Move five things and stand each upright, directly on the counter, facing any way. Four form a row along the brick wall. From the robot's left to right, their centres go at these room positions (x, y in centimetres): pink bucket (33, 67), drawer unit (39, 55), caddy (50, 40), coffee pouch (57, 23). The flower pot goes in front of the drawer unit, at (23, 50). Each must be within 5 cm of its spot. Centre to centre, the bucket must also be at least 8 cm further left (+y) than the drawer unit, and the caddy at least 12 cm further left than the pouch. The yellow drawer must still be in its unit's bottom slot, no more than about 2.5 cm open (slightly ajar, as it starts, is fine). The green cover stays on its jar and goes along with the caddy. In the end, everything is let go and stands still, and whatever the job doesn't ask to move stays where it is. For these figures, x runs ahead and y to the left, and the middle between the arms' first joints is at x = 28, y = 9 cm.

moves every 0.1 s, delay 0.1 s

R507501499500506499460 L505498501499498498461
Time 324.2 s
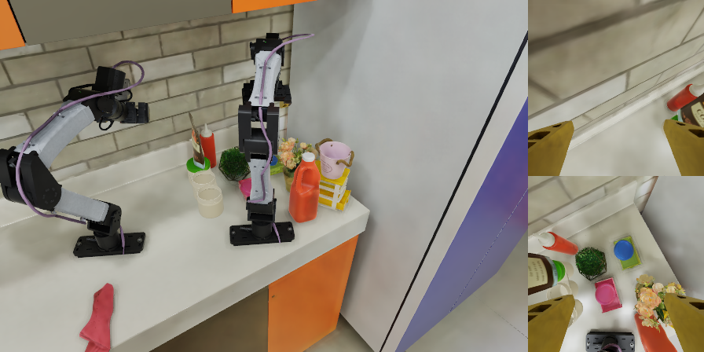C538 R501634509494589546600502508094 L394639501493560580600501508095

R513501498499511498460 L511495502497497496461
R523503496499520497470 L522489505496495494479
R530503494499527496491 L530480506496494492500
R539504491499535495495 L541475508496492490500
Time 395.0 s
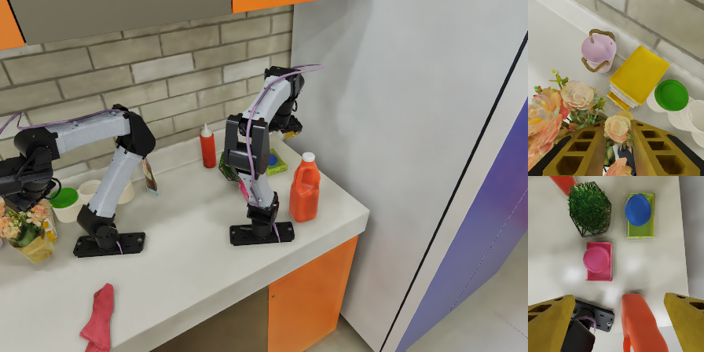C538 R507654488486594530592501539094 L342665423438574526531492595024

L487520488497502512500
L488510494497503511500
L489504497497503511500
L489498499497503510500
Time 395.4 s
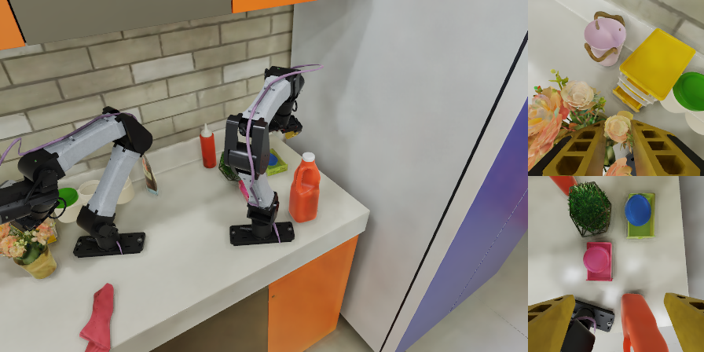C538 R507654488486594530592501539094 L341674421436572526531494595024

L491497500498502508500
L493496501499502506500
L495496501500502505500
L495496502501502504500
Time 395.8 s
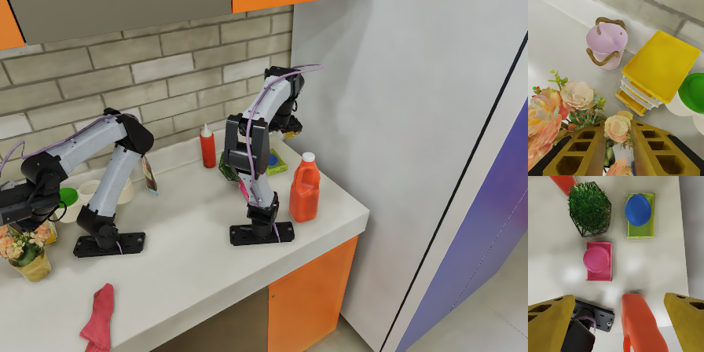C538 R507654488486594530592501539094 L340674420434570525532497595024

L496495502501502504500
L496495502501501504500
L496495502501501504500
L496495502501501504500
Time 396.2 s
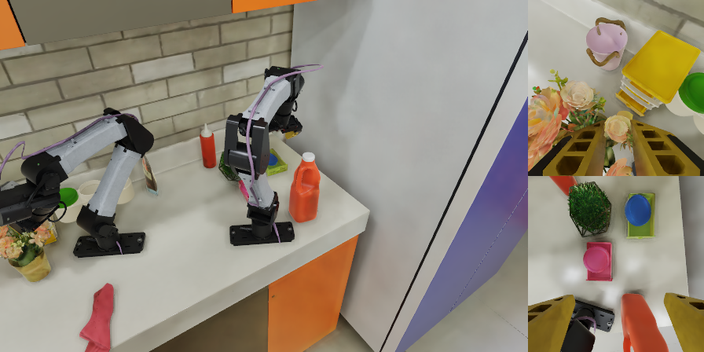C538 R507654488486594530592501539094 L340674420433570525532497595024

L496495501501501503500
L497495501500501503500
L497496500
L498497500
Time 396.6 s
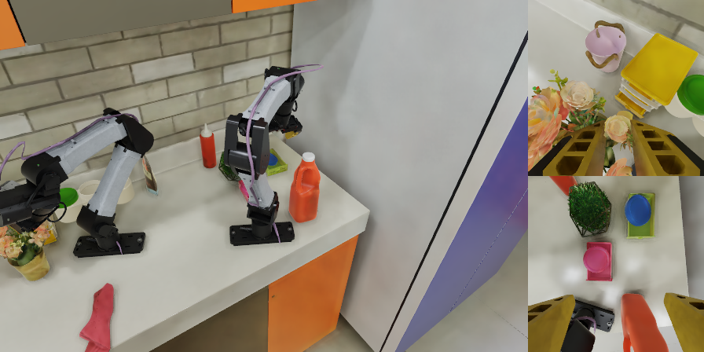C538 R507654488486594530592501539094 L340674421432569526533496594024

L498497500
L499498500
hold
hold
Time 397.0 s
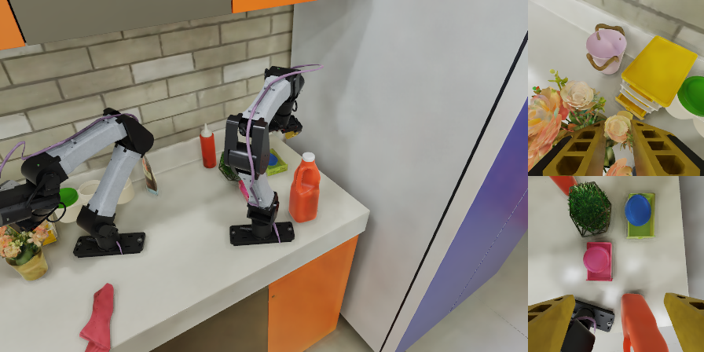C538 R507654488486594530592501539094 L339673420431568526533497594024

hold
L500499500500500500522
L500499499500500500522
L501497501501500499514
L502495502
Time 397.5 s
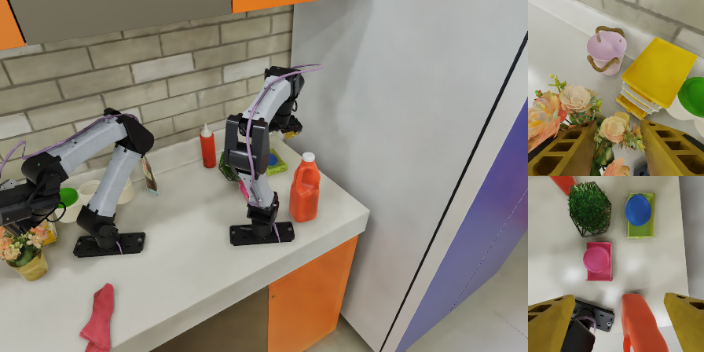C538 R507654488486594530592501539094 L339673420431567526533498594045

L503482503502500498500
L503470503502500497500
L503457504503500500500
L503453505505501502500
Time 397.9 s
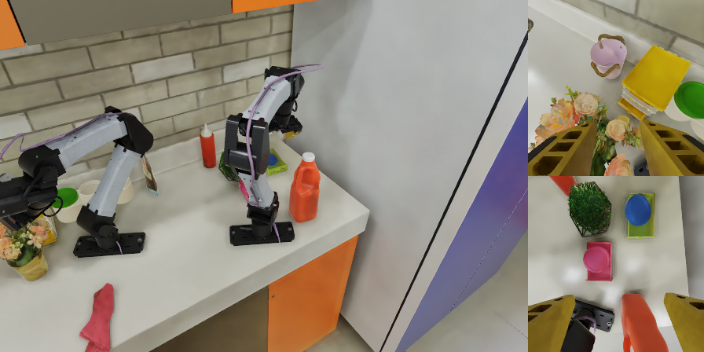C538 R507654488486594530592501539094 L338664420429566525533500594045

L503460505506500503500
L503467503506500504500
L504483504505500502500
L504493504504500500500
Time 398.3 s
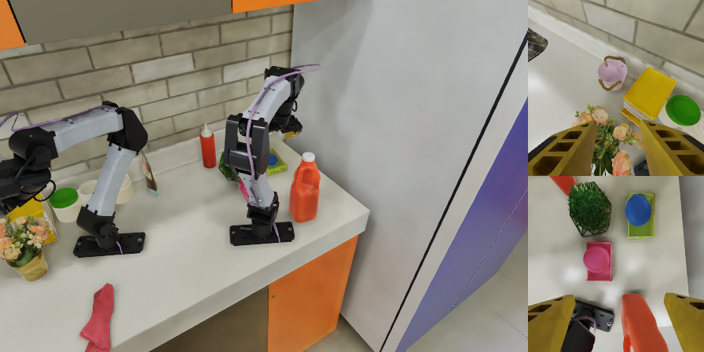C538 R507654488486594530592501539094 L338652419425562525533501594045

L503500505504501498500
L503502503503501498500
L503502502
L502501501
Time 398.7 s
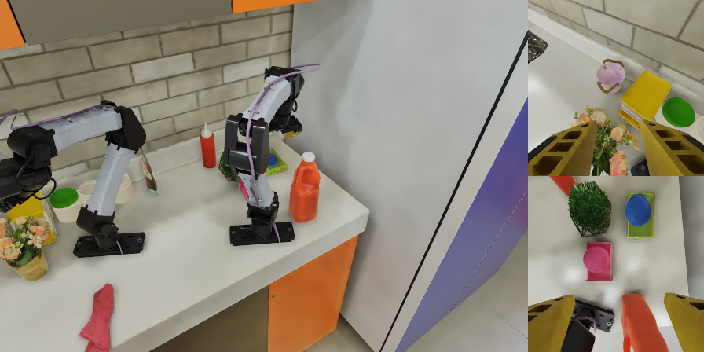C538 R507654488486594530592501539094 L338651420425560527533499594045

hold
hold
hold
hold
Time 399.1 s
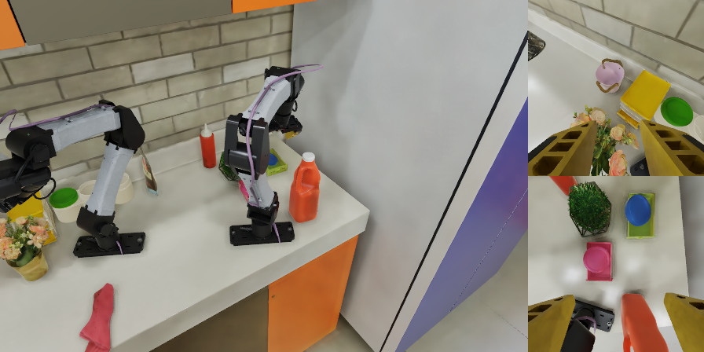C538 R507654488486594530592501539094 L338651421426561528534498594045

hold
hold
hold
hold
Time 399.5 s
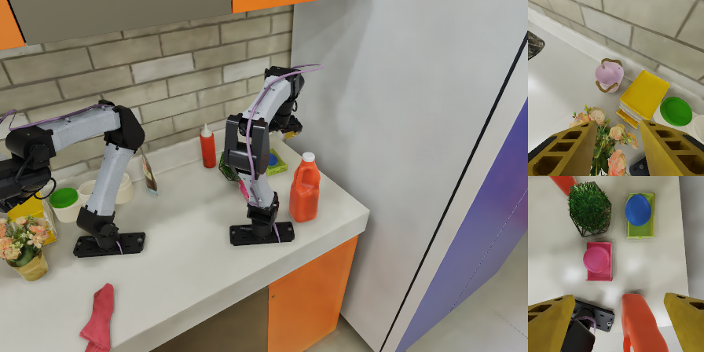C538 R507654488486594530592501539094 L338651421426561528534497594045

hold
hold
hold
hold
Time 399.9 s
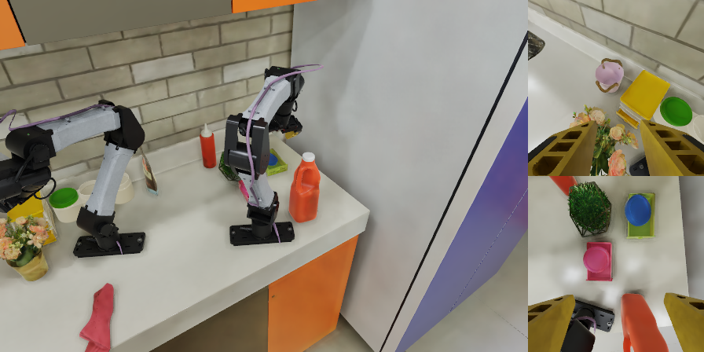C538 R507654488486594530592501539094 L338651421426561528534497594045

hold
hold
hold
hold
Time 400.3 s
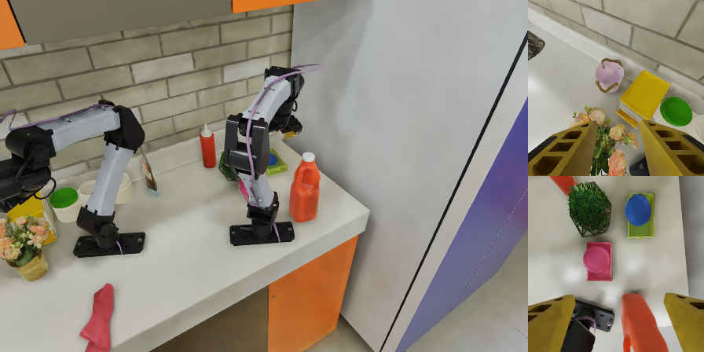C538 R507654488486594530592501539094 L338651421426561528534497594045

done
